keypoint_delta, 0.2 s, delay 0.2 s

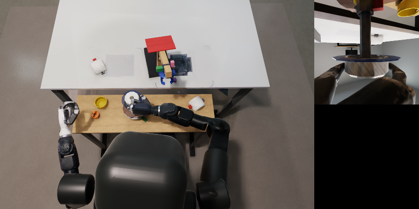R -122 978 423, -52 26 81, -84 -1 -54, 71, tips 0 73 171, 6 156 175, -6 102 117, -26 105 118, -44 107 116. L -390 940 390, 62 -22 75, -78 -15 60, 0, tips -6 92 178, -5 120 179, 9 98 122, 27 101 123, 45 104 119. Camera 1085, 0 93 37, 100 0 0

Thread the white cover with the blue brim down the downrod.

R499509500462499477538500524t500500500r500500500l500500500 L500500500500500500500500500t500500500i500500500
